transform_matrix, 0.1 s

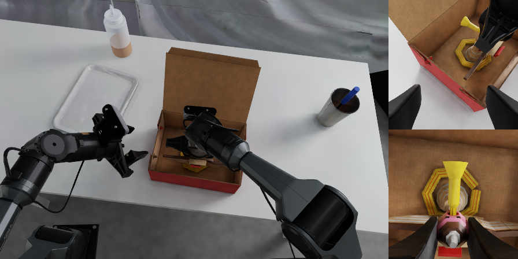R 280 9 104, 18 2 -98, 8 -100 0, 28. L 247 162 184, 44 -55 -71, -78 -63 0, 67. Camera -2 14 851, 42 2 -91, 14 -99 5
right matrix: 0.981 0.076 0.178 0.280 0.075 -0.997 0.018 0.009 0.178 -0.004 -0.984 0.104; gripper: 0.028
left matrix: 0.445 -0.779 0.441 0.247 -0.554 -0.627 -0.548 0.162 0.704 0.000 -0.711 0.184; gripper: 0.067

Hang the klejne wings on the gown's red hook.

right matrix: 0.981 0.069 0.179 0.283 0.067 -0.998 0.017 0.010 0.180 -0.005 -0.984 0.102; gripper: 0.000
left matrix: 0.448 -0.778 0.440 0.247 -0.553 -0.628 -0.547 0.162 0.702 0.002 -0.712 0.184
